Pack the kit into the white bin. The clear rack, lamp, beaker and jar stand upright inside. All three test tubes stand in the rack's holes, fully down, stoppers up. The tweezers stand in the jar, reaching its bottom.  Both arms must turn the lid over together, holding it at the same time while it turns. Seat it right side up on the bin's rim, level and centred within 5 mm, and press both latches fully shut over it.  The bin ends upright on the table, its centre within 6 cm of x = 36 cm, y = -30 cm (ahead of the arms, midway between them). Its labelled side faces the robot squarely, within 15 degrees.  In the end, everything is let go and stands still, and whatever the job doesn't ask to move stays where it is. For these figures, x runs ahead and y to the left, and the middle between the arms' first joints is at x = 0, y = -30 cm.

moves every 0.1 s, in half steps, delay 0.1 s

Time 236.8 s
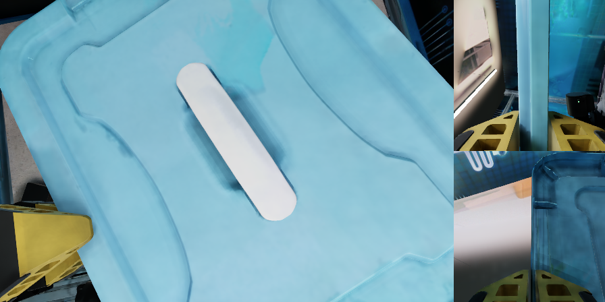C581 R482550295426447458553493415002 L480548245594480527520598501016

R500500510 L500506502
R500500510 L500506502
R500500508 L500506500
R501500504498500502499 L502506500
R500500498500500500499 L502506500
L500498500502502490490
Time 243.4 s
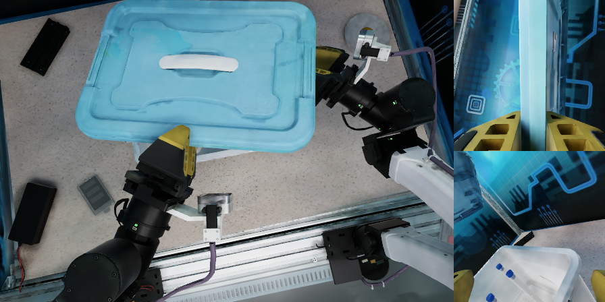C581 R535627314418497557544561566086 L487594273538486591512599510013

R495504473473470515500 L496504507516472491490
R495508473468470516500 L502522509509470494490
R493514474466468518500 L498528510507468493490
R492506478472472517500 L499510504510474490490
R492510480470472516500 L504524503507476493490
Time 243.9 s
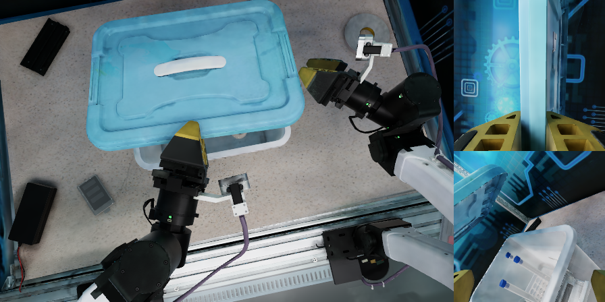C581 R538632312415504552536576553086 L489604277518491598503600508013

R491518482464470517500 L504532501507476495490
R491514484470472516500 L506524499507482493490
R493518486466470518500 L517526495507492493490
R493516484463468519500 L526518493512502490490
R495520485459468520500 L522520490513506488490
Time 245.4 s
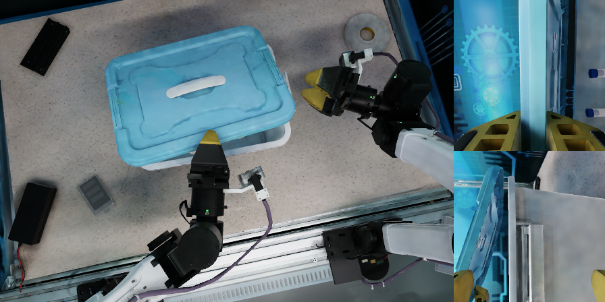C581 R542651309407515532516599501086 L493625278504496600494600504013

R494488499491484514500 L507488493510510492490
R493482496497482514500 L507488493508508491490
R491478496500482512500 L509484496508508491490
R491478496502482513500 L509484498508506491490
R491478496502482513500 L507488497505506495490
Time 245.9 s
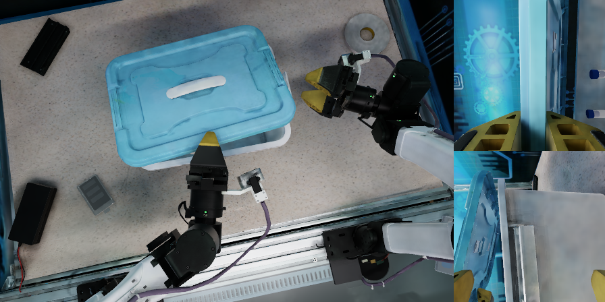C581 R543652310406516532515599495086 L493625278505494600496600507013

R491478496503484513500 L504494499
R491478496506484511500
R493478494509486508500
R495478495509490506500
R497484495507494504500
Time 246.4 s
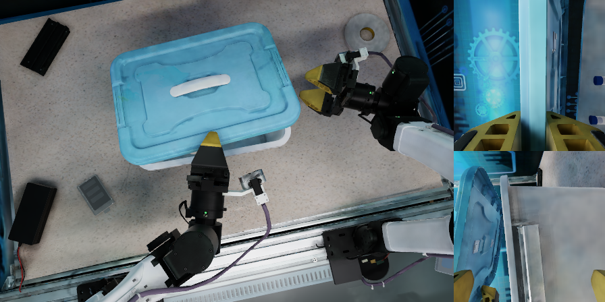C581 R542651310404512527511599494086 L494624277508492599498600508013

R497494495
hold
R500504498
R500506498
R500506498
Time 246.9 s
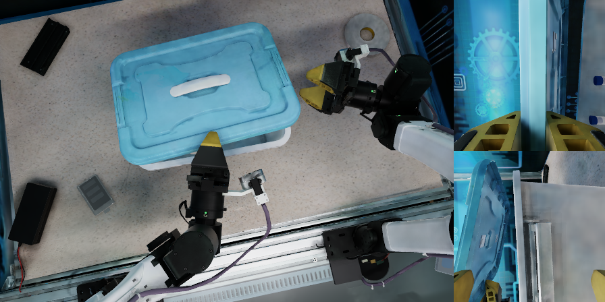C581 R541649310404510525509600497086 L494624277508492599498600508013

R500506498
R500506498
R500506498
R500506498
R500506498
R500506498
R500506498 L498508498500504500490
R500506498 L496518497500508500490
R500504498 L496524497502512500490
L498518498503514496490
L498506500506510493490
L502502500506508491490
L502502500506504491490
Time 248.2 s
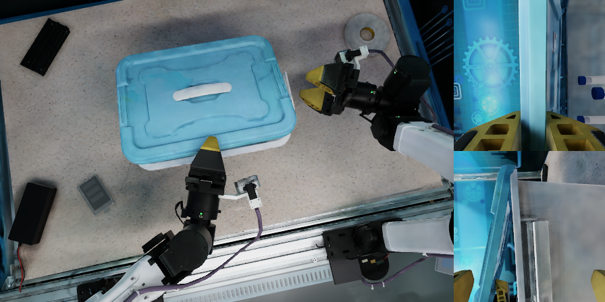C581 R541649309404510525510599497086 L494630276514494599495600507013

L502506502504502491490
L501512504504502493490
L501518504503502495490
L501518504501500494490
L499516506501500494490
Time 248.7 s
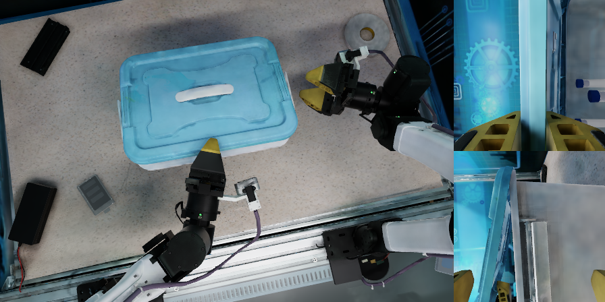C581 R541650309404510525510599496086 L494631276515493599497600508013

L499510506501500494490
L499510506
L499508504501500494514
L499508504501500494514
L499508504501500496512
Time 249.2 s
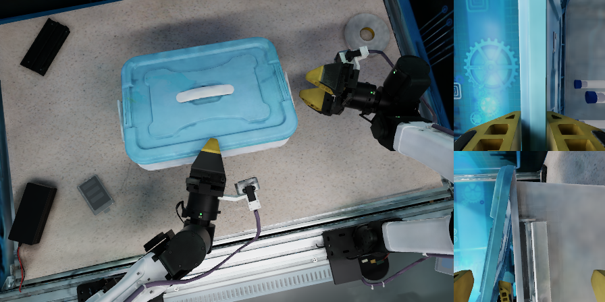C581 R541650309404510525510599496086 L494632276515492598498600509020

L499514504
L499514504
L497512504
L498514498496500497500
L500520492495500497500
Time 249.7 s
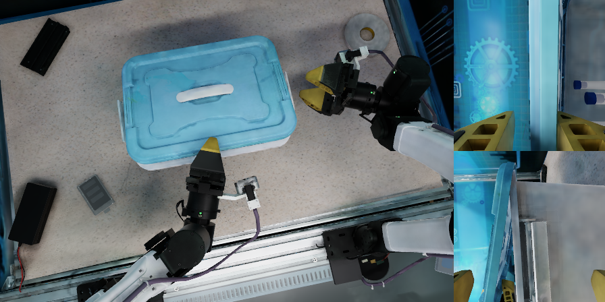C581 R541650309404510525510599496086 L494633276515491598499600509025

L503524486490500498500
L504526480488500498500
L506528479486498499500
L505532475484498501500
L501532476482496500500
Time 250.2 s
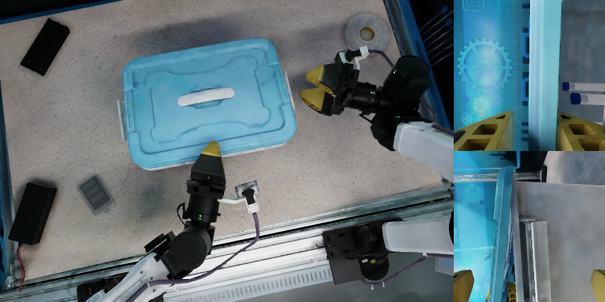C581 R541650309404510525510599496086 L495636275517494598502600505025

L497532475481496502500
L497536473479496504500
L497532475481496504500
L496524481485496503500
L494520480485496503500
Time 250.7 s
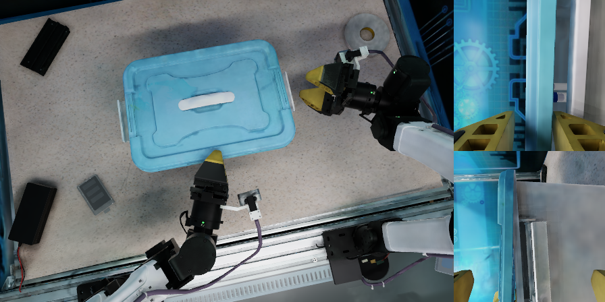C581 R541650309404510525510599496086 L496641271518503598504600496025

L494518480485494503500
L494516480485494503500
L494514480485494503500
L494510480487494503500
L493504482489494502500
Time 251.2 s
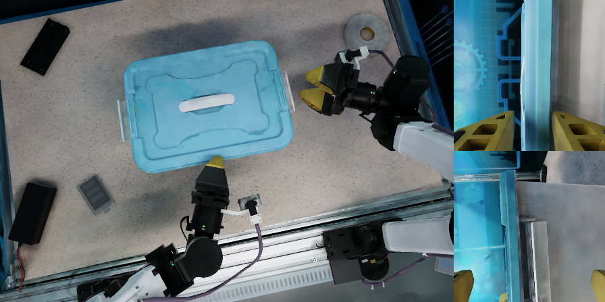C581 R541650309404510525510599496086 L497645268518511598504599488026

L492498488493494503500
L493494493495494503500
L493494494497494504500
L493494496497494504500
L493490496499494504500
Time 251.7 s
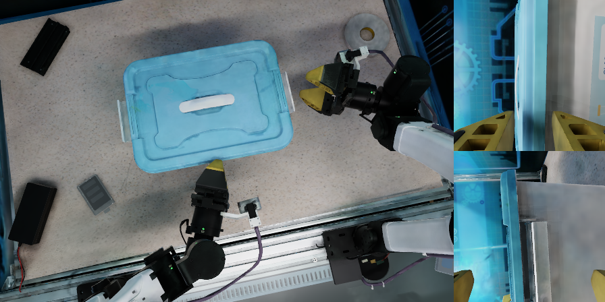C581 R541650309404510525510599497086 L497646267518514597505599485025

L495492497499494504500
L498494498499496504500
hold
hold
hold
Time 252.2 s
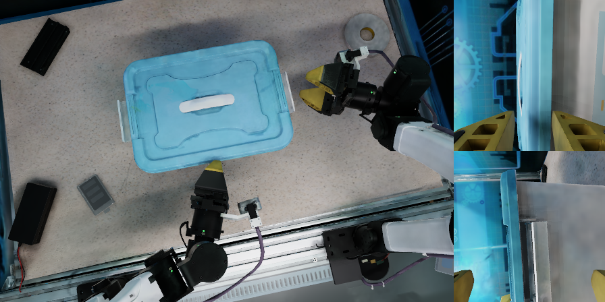C581 R541650309404510525510599497086 L496645266516515598504599485026

hold
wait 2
L501496504
L501496506
L500496510
L498498512
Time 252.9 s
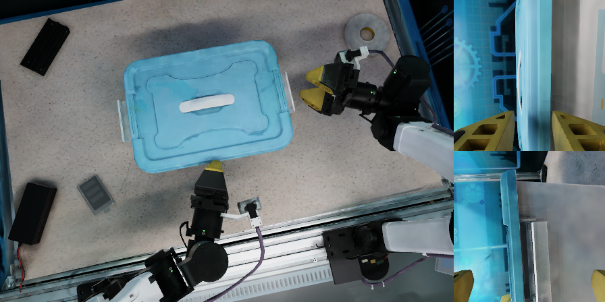C581 R541650309404510525510599497086 L496645266515515598504599485026

L500500510
L500502508
L503500507
L503502507
L503502507
L503502505
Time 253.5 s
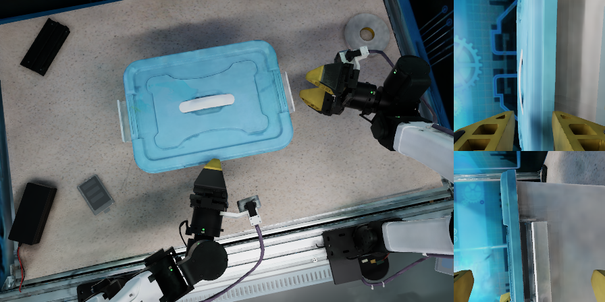C581 R541650309404510525510599497086 L495644267515514598504599485026

L504502503
hold
hold
hold
hold
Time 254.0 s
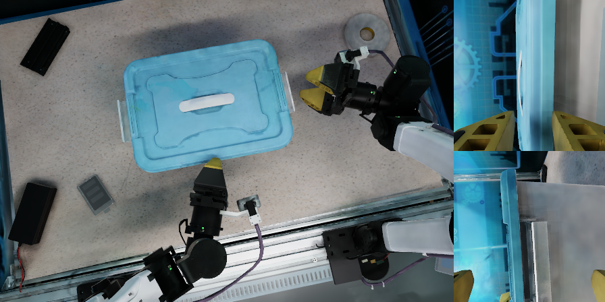C581 R541650309404510525510599497086 L496644268516515598504599484026

hold
L500500502
hold
hold
hold
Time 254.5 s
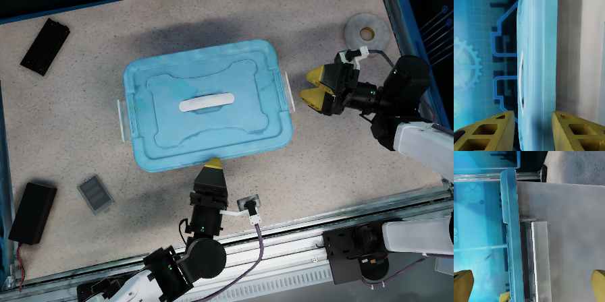C581 R541650309404510525510599497086 L496644268516514598504599485026

hold
L498500487
L497498477
L491500453497500504500
L481504433495498505500
L468514438485496493500
L456532454475492485500
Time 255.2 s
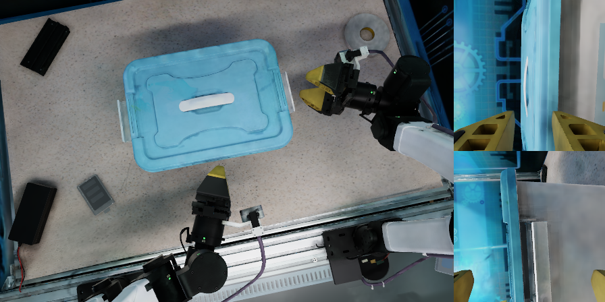C581 R541650309404510525510599497086 L498641262520513597506599485026

L453540470470490478500
L455542472467492471500
L459536473466494465500
L461530472465496460500
L460530474465498460500
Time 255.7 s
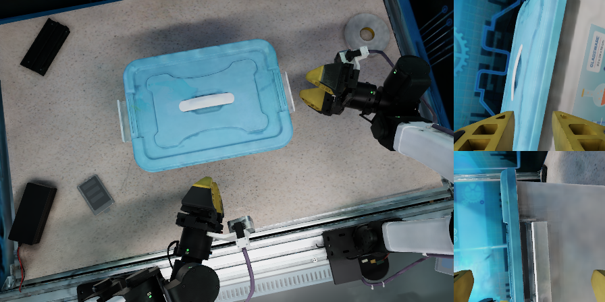C581 R541650309404510525510599497086 L492641257521522595527592473026

L460530476465498460500
L460528476463500460500
L460530474463500460500
L460532474464502458500
L460532474464502458500
